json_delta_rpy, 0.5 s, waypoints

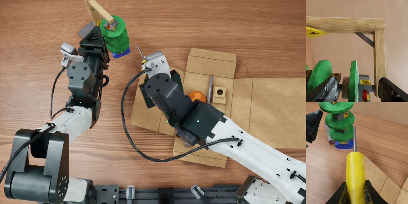R 321 34 236, 79 35 -51, 41 -91 0, 20. L 457 191 225, 99 -11 -1, 1 0 100, 39. Camera 20 2 890, 32 4 -95, -1 -100 -5

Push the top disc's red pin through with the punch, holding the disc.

{"right": {"position": {"x": 0.0, "y": 0.1, "z": 0.2}, "grip": 0.00}, "left": {"position": {"x": -4.0, "y": -23.0, "z": -1.2}, "rotation": {"roll": 0.0, "pitch": 0.0, "yaw": -3.0}, "grip": 0.40}}
